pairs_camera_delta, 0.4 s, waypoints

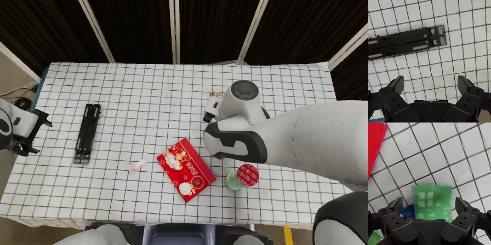R 153 38 829, 0 37 93, 46 -82 33, 85. L -479 52 702, 0 36 93, -23 91 -35, 85. Camera 838, 0 -37 -93

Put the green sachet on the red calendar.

R: position x=-2 y=-5 z=+7 rotation rx=+0.0 ry=-0.9 rz=-2.3 grip=+1 | L: position x=+0 y=+0 z=+0 rotation rx=+0.1 ry=+0.0 rz=+0.0 grip=+1
